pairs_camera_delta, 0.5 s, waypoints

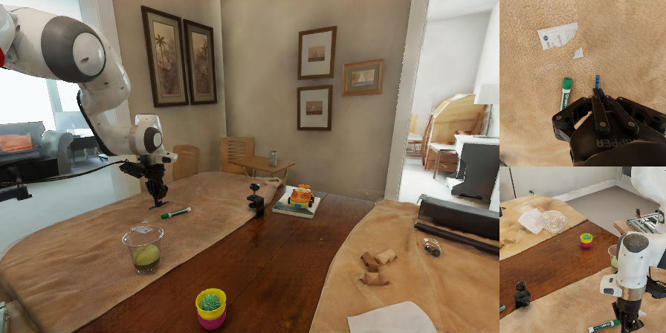R -361 146 959, 1 96 29, -76 -18 62, 7. Camera 435, -1 -96 -27

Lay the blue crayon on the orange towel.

position x=-2 y=-2 z=+0 rotation rx=-1.3 ry=+0.2 rz=-0.7 grip=-7
